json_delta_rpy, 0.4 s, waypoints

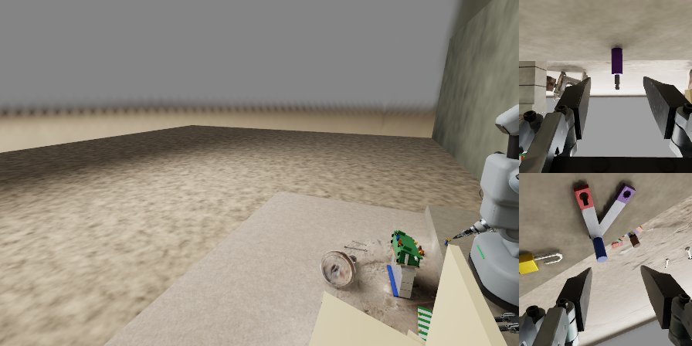R 77 -420 189, 70 -6 -71, 39 87 31, 44. L 53 415 153, 87 3 -50, -3 100 0, 45. Camera 602 1836 1219, 44 -86 -28, -89 -45 0

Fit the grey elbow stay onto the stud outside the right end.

{"right": {"position": {"x": -11.3, "y": -7.7, "z": -6.1}, "rotation": {"roll": -9.4, "pitch": -3.8, "yaw": 2.8}, "grip": 0.44}, "left": {"position": {"x": 0.4, "y": 0.7, "z": 0.7}, "rotation": {"roll": 0.0, "pitch": -0.2, "yaw": 0.2}}}
